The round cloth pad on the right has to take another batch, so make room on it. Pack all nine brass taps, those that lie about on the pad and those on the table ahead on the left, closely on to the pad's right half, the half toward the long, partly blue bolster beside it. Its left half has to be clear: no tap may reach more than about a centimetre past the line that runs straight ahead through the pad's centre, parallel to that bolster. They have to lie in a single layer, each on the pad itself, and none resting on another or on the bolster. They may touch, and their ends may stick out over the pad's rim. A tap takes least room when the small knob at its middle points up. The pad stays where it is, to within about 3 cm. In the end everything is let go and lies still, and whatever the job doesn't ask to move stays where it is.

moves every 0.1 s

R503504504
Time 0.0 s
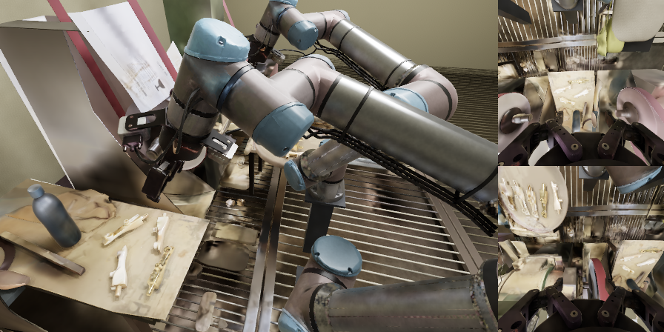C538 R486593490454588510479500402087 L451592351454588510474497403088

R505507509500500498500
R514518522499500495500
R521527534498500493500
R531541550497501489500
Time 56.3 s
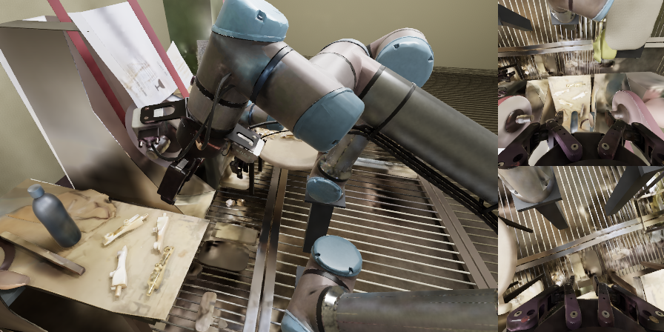C538 R486672452500600500454500411041 L462584342454588510474497403087

R450501387500442500500
R450501387500440500500
R450501387500441500500
R450501387500442500500
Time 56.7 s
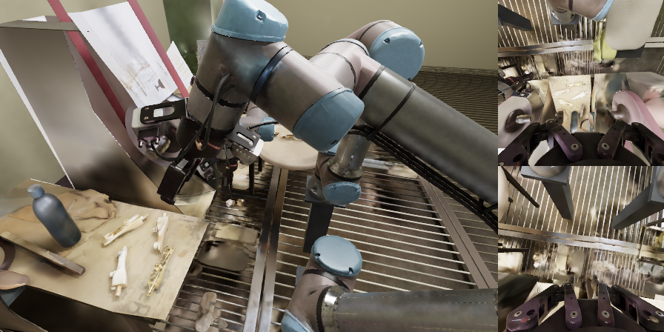C538 R474672425500600500501500400041 L462584342454588510474497403087

R450502388500443500505
R450502388500444500505
R449502388501442499506
R448502389501440499506
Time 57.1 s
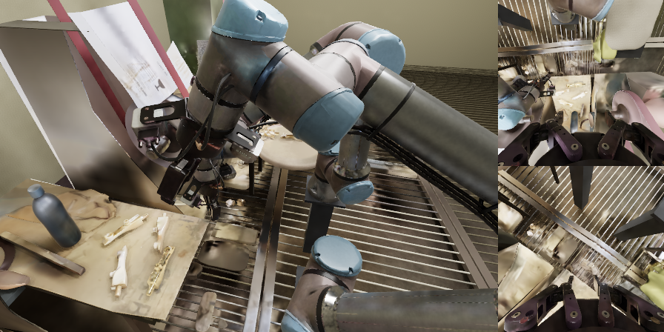C538 R461671399500600500547500412046 L462584342454588510474497403087

R445502392501435499500
R443502394500430500500
R434503403500436500500
R426503411500444500500
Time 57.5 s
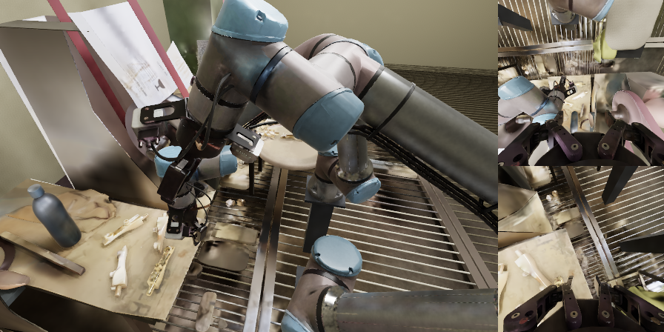C538 R447671374500600500586500449047 L462584343454588510474497403087

R423511432500454500500
R423519451500462500500
R439524467501473500500
R456527477501483499500
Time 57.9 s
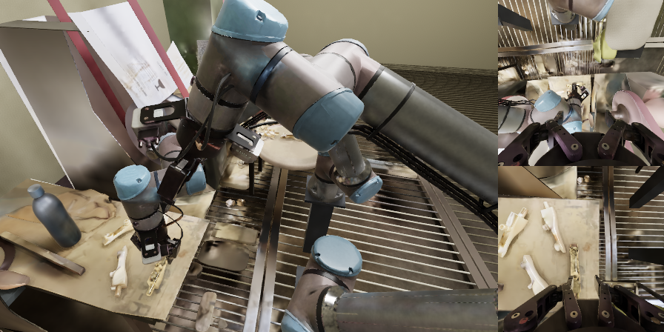C538 R429674360500600500598500480047 L462584343454588510474497403087

R474521485501490499500
R486515491500495499500
R493509495
R497506497
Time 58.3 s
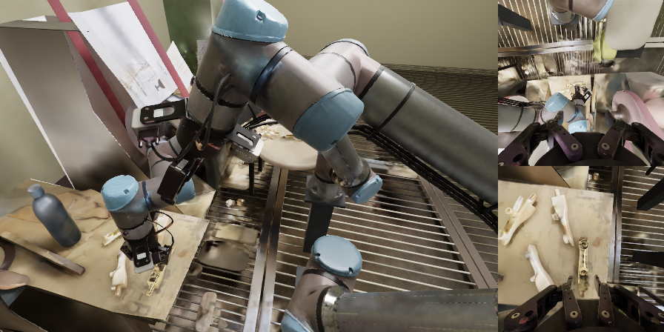C538 R424678357500600500599500486047 L462584343454588510474497403087

R499504498
R500503499
R500502500
hold
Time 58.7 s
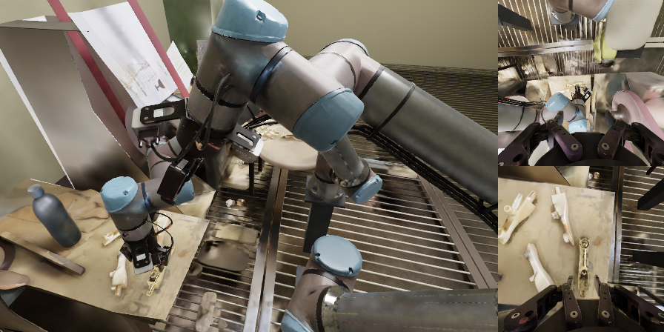C538 R424679357500600500599500487047 L462584343454588510474497403087

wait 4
R500503500
R500506501
R500516501500501500500
R500525502
R500529502
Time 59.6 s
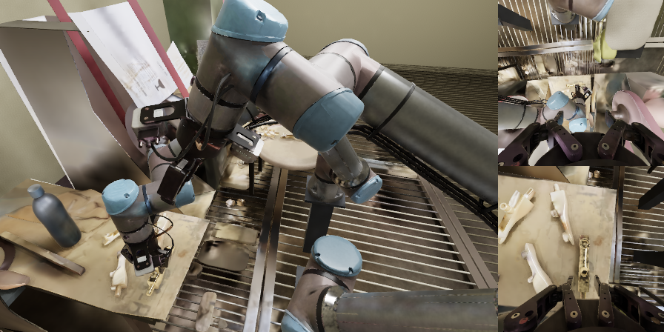C538 R424682357500600499599500486047 L462584343454588510474497403087

R500530501
R501526501
R501521501
R501515501
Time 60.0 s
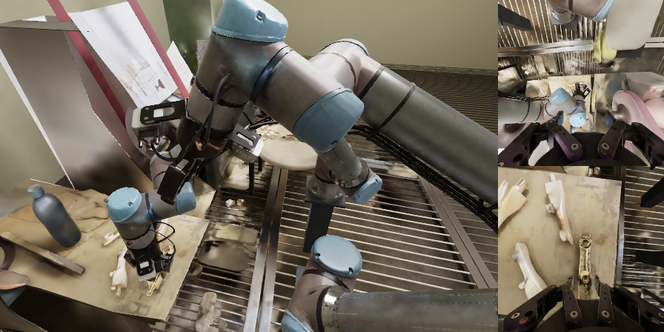C538 R424688357500600499599500486047 L462584342454588510474497403087

R501509501
R501506501501501500460
R501503501501501500460
R501502501501501500460
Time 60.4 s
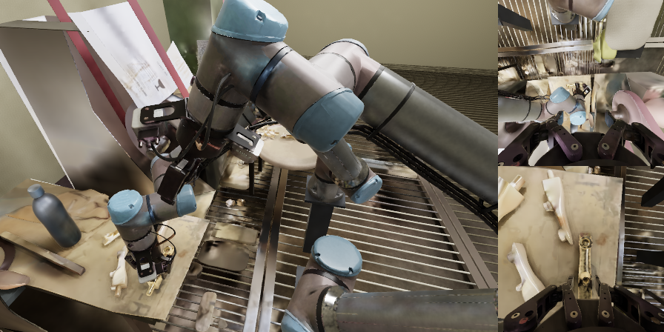C538 R424689357500600500599500486040 L462584342454588510474497403087

hold
R501501500500500500467
R501501500500500500472
R501501500500500500472
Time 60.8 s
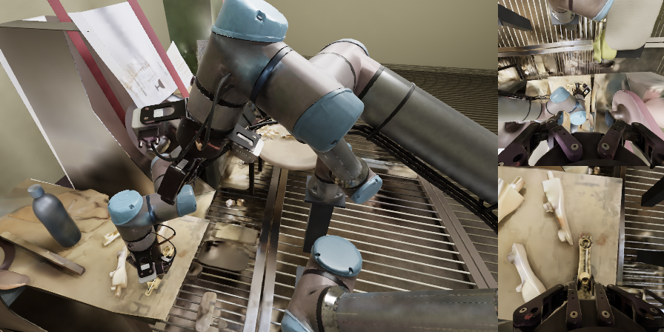C538 R424690357500600500599500485028 L462584342454588510474497403087

R501501500500500500472
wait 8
R501494500
R501487500
R502467500500501499490
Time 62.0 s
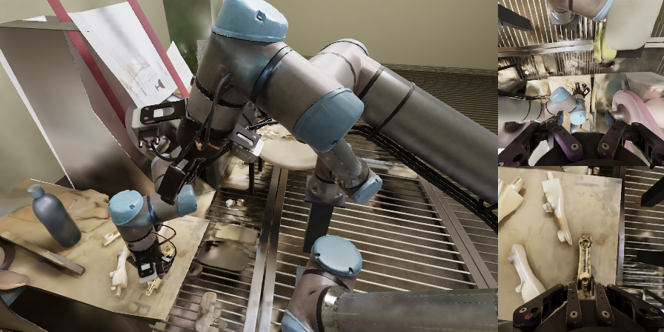C538 R424689358500600500599500485028 L462584342454588510474497403087

R502446499500503500490
R520435500499508501490
R540432502499512501490
R558448523499513501490
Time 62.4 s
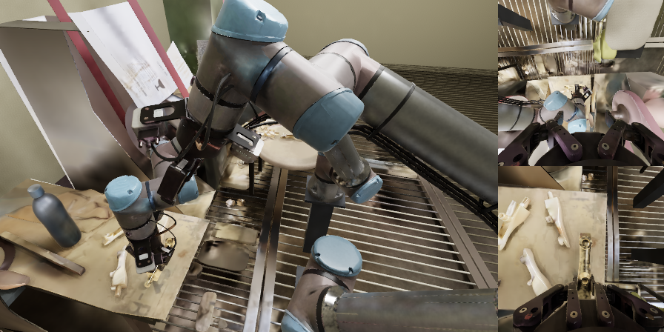C538 R428676358500600500598500480028 L462584342454588510474497403087

R571465543499513500490
R571479567500515500490
R566488585500518500490
R559493597500519501490
